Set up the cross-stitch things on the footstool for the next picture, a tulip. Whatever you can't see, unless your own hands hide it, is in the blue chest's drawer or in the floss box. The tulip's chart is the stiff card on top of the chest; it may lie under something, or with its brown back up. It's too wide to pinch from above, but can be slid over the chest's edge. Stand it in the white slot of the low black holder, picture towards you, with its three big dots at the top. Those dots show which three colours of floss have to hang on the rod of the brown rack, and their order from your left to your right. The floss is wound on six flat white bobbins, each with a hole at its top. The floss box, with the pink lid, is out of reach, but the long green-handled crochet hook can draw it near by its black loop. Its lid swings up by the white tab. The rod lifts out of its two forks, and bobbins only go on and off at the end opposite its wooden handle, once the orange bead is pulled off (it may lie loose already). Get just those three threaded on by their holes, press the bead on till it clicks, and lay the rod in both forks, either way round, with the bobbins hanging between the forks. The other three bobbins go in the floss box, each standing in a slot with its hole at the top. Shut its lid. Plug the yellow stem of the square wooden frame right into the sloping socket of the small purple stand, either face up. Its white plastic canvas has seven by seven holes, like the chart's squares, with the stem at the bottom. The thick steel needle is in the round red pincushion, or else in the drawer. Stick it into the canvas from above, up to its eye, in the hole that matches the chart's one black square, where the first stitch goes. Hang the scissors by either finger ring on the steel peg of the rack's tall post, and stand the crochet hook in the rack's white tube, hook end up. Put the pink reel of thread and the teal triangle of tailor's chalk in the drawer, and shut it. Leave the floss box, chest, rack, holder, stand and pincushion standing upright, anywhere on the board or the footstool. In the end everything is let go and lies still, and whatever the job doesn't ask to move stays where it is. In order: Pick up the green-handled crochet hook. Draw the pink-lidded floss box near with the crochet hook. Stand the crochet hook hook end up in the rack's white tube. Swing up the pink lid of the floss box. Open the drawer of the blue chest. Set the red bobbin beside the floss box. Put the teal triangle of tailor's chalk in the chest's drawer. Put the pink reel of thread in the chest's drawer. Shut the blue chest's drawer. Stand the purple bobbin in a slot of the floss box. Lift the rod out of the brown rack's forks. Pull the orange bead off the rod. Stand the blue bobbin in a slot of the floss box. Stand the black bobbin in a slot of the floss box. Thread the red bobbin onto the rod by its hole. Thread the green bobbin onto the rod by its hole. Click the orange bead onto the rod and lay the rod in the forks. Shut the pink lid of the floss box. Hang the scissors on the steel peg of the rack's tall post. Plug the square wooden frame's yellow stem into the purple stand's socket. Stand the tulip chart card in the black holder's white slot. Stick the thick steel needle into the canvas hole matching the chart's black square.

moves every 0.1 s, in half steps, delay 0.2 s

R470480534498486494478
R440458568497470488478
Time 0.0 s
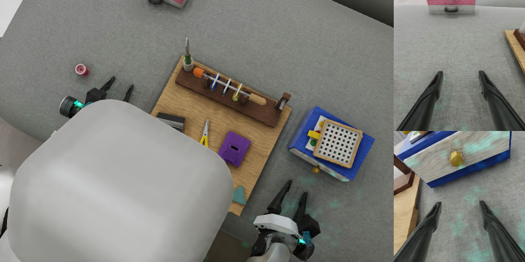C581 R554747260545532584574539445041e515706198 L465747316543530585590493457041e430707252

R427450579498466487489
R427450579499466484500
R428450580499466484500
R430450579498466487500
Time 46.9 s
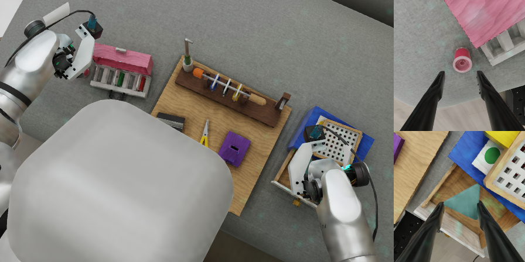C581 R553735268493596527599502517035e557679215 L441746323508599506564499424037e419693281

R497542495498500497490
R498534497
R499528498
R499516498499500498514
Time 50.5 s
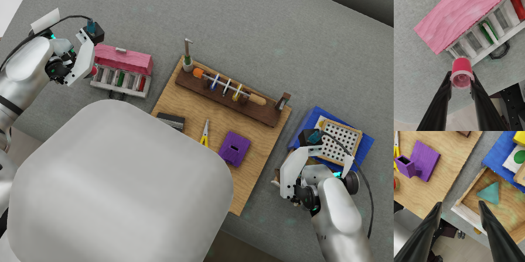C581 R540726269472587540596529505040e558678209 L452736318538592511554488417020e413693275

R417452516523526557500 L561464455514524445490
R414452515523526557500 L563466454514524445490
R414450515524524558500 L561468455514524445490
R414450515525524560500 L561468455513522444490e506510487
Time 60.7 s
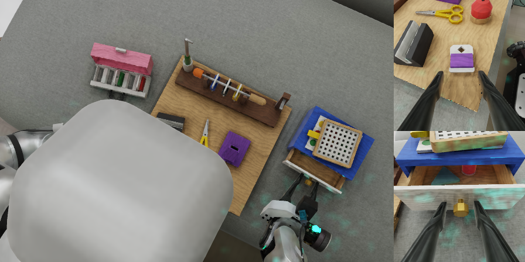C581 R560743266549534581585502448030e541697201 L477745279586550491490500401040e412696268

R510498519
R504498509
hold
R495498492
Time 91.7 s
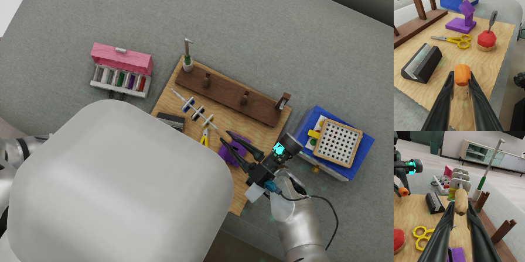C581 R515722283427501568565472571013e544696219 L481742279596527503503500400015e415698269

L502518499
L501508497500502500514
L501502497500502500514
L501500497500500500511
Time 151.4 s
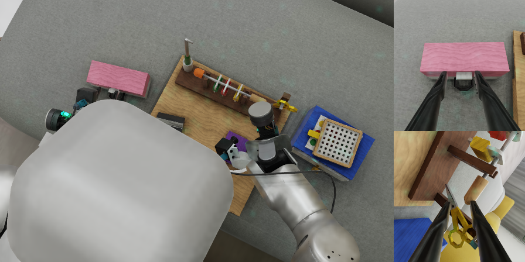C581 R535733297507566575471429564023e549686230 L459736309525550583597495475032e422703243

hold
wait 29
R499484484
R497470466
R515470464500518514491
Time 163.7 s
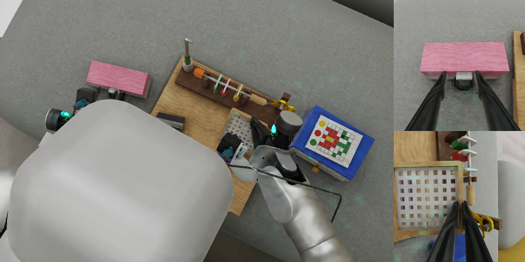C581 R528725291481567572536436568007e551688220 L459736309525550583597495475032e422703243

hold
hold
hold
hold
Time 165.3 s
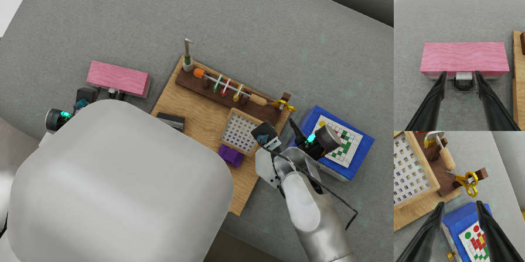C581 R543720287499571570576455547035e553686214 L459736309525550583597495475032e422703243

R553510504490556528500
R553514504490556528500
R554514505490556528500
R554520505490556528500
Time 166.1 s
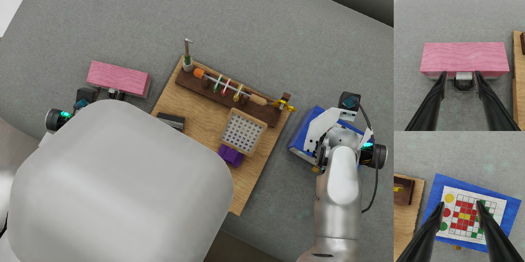C581 R568727288519586548596494472035e550688223 L459736309525550583597495475032e422703243

R503502505501508504500
hold
hold
hold
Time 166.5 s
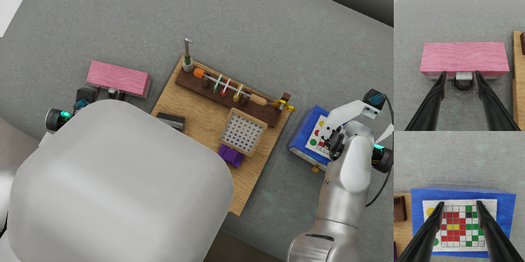C581 R573729288520589541589502454035e548687229 L459736309525550583597495475032e422703243

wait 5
R500508507
R502518513498498501500
R501520509
R499516503
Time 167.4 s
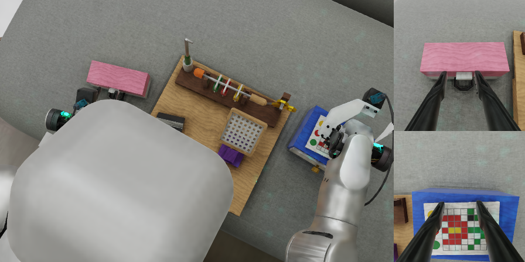C581 R573731289519589542588503453035e547687230 L459736309525550583597495475032e422703243

R500510500
hold
hold
hold
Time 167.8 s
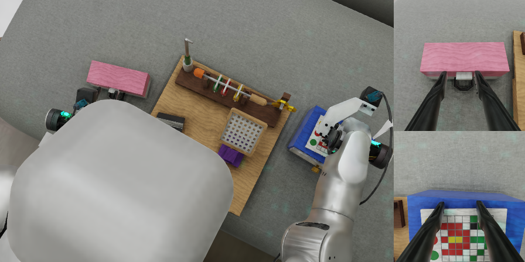C581 R573733290518589541589503454035e546687233 L459736309525550583597495475032e422703243

R498502497
R496506493
R493506483
R491504479
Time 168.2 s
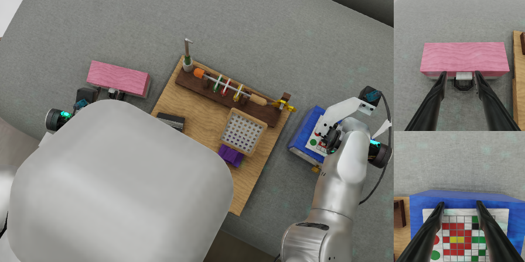C581 R572734290518589542589503455035e546688232 L459736309525550583597495475032e422703243

R491504475
R489504476
R489504476
R489504476
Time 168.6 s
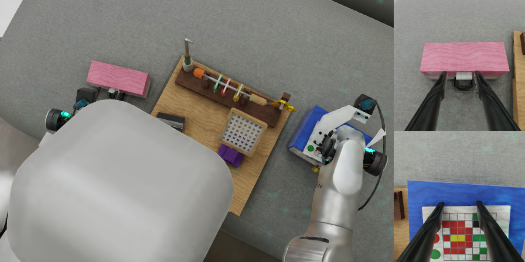C581 R570734287519589542589503455035e547690227 L459736309525550583597495475032e422703243

R489504476
R489504476
R495502484
R500502493
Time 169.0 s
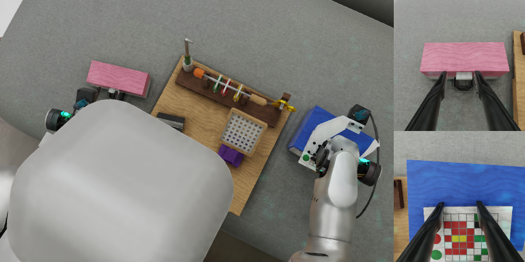C581 R567734282519589542589503455035e547691222 L459736309525550583597495475032e422703243

R502492499
R503484501
R503472501
R502464496
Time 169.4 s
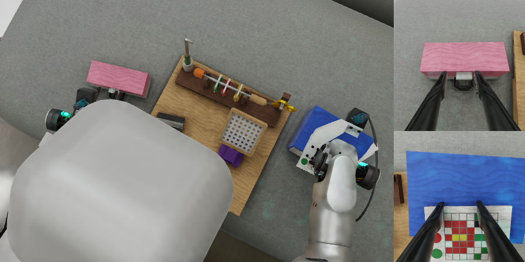C581 R567734281518589541589503455035e548691220 L459736309525550583597495475032e422703243

R502478496
R502494499
hold
hold
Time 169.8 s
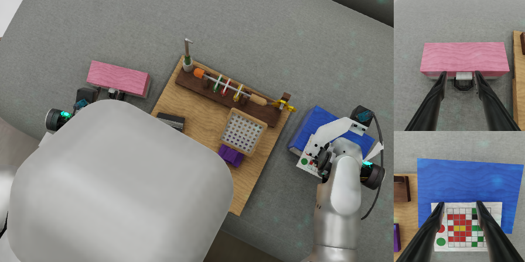C581 R567729281518589542589503455035e549690219 L459736309525550583597495475032e422703243

R496496476506484480481
R493492452512468456481
R492498443510462450490
R491498446509462451500
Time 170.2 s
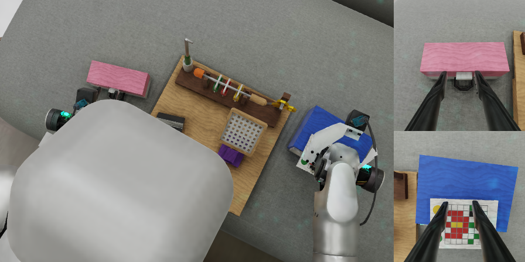C581 R566727277527583549593490465018e550689212 L459736309525550583597495475032e422703243

R492500451509462451500
R494502454510462453500
R497506459510462453500
R499508462510464450500
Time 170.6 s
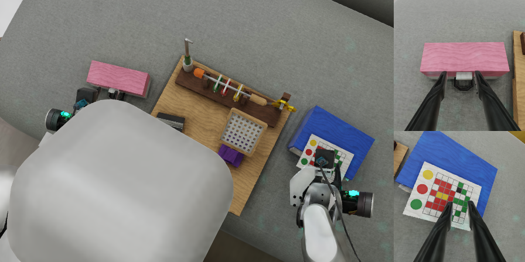C581 R565726269538567564591461487017e552687199 L459736309525550583597495475032e422703243

R501510466510464450500
R502514470509464451500
R505516475509464451500
R506518480510462453500
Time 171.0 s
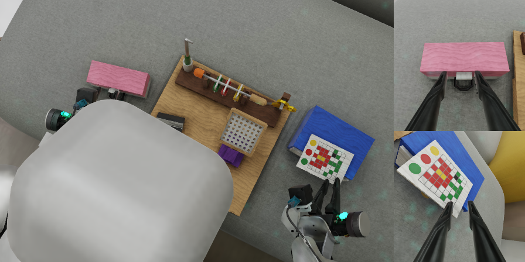C581 R565727262539545580571430505017e552683192 L459736309525550583597495475032e422703243

R509522485511462452500
R508524487511464452500
R510524493511464452500
R512526497511462452500e471548533
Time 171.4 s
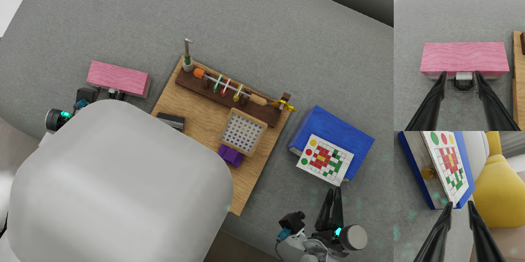C581 R566731258526525593537408514017e550686193 L459736309525550583597495475032e422703243

R509516499506480472500e477534520
R503506498
hold
hold
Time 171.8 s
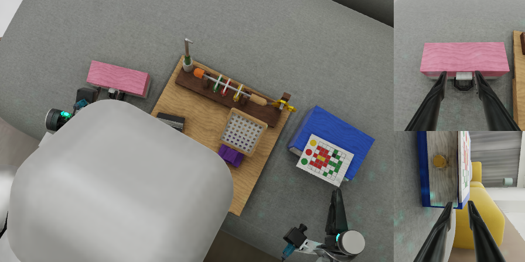C581 R568734257512514598509401513017e546692197 L459736309525550583597495475032e422703243

hold
R503502515
R505504530
R503502529
R501502523
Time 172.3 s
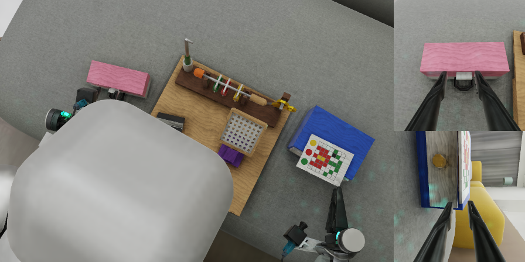C581 R569735260513514598509401513017e545693199 L459736309525550583597495475032e422703243

R503504515e487514513
R501502509e486514507
R501488502501500502491
R501472502501500502491
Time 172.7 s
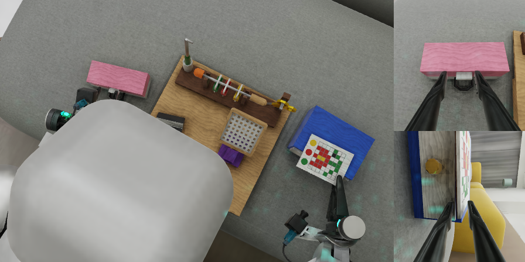C581 R569735264512513598508401512017e545695202 L459736309525550583597495475032e422703243

R503482501500500500488
R501496497500500500492
hold
hold
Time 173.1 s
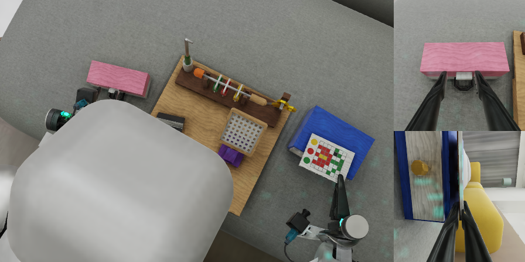C581 R569731264512513598509401512004e545694199 L459736309525550583597495475032e422703243

hold
R498476494
R493454486
R494472487
R498494494
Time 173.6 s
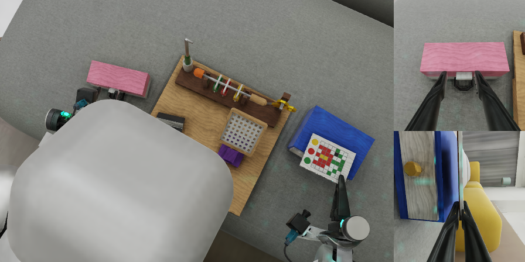C581 R569728263513512598509401511003e546692197 L459736309525550583597495475032e422703243

R500500500
hold
hold
R454482511499502506497
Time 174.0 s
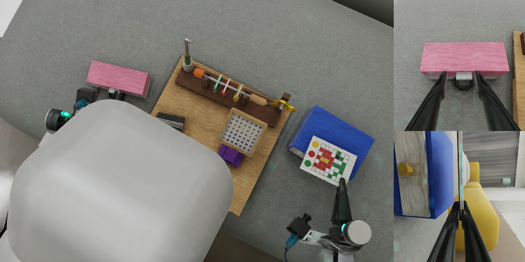C581 R568726262512513598509401512003e547690193 L459736309525550583597495475032e422703243

R409464521501502509497
R392464521502500511497 L523484487482506480484
R390468522500502512497 L547470474465512461484
R387476524502502513497 L551462472463512455492
R387480524503502512497 L551462472463512455500
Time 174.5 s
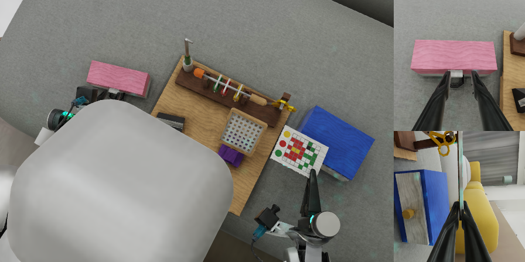C581 R551719267514513598515402511003e545690189 L463734307533555577594482473021e422703242

R385488525503504512497 L553464472462512456500
R385494525504504514497 L555462474462512456500
R384502528504502514497 L553460475463512455500
R384506528504502514497 L552460473463512455500
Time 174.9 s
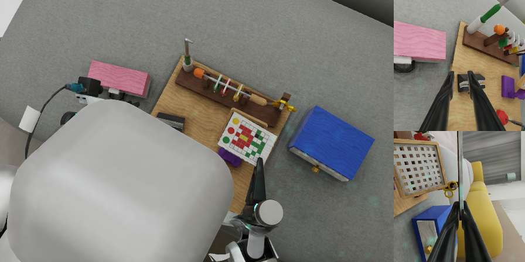C581 R526716272516513598524403509003e535698191 L474727300559559555579444476017e423703242

R434504517501502509497e443522516 L552460473462512456500
R482500505e478506503 L553458475460512454500
L551458476460512454500
L550460474462512456500
